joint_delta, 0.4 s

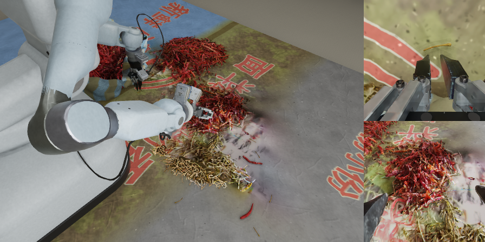R joints -121 49 43 113 32 -1 -7, 297 -338 226, 79 21 -58, 26 -97 0, 101. L joints 45 -67 20 -75 48 32 68, 362 135 12, 0 1 -100, -100 7 0, 14. Camera -344 -845 990, 51 48 -72, 69 -73 0

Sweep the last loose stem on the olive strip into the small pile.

L505477489506528500511501
